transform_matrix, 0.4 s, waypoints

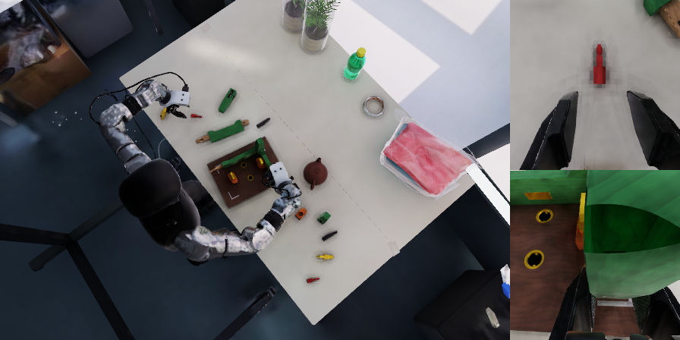R 347 -58 30, 14 79 -60, 98 -18 -1, 26. L 233 321 46, 35 -37 -86, -73 -69 0, 43. Camera 107 -282 1257, 15 21 -97, 79 -61 -1
right matrix: 0.120 0.983 0.140 0.347 0.591 -0.184 0.785 -0.058 0.798 -0.011 -0.603 0.030; gripper: 0.026
left matrix: 0.589 -0.726 0.355 0.233 -0.624 -0.688 -0.371 0.321 0.513 -0.002 -0.858 0.046; gripper: 0.043

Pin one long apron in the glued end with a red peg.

right matrix: 0.118 0.983 0.139 0.347 0.591 -0.182 0.786 -0.058 0.798 -0.011 -0.603 0.030; gripper: 0.000
left matrix: 0.590 -0.726 0.354 0.244 -0.625 -0.688 -0.370 0.311 0.511 -0.003 -0.859 0.014
